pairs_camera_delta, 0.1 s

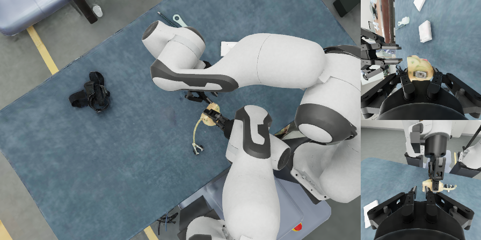R 105 -83 1060, 58 51 63, -61 79 -8, 24. L 113 -10 1104, -55 -37 75, 56 50 65, 61. Camera 1212, -1 -11 -99

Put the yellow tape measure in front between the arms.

R: position x=+0 y=+2 z=+5 rotation rx=+0.8 ry=-0.5 rz=+0.7 grip=+1 | L: position x=-1 y=+1 z=+0 rotation rx=-0.1 ry=+0.0 rz=+0.0 grip=-40
